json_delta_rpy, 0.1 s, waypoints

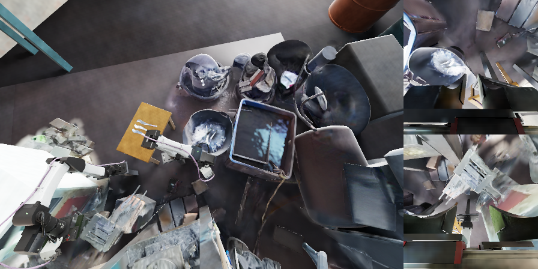R 276 -273 589, 48 -1 -88, -1 -100 0, 87. L 93 386 354, 24 10 -97, 34 -94 -1, 30. Camera 221 358 1477, -26 7 -96, 24 97 1

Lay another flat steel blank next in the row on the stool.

{"right": {"position": {"x": -0.1, "y": 0.2, "z": 0.2}, "rotation": {"roll": 0.1, "pitch": 0.0, "yaw": 0.0}}, "left": {"position": {"x": -39.7, "y": 15.3, "z": 3.9}, "rotation": {"roll": -0.9, "pitch": 0.3, "yaw": 6.0}}}
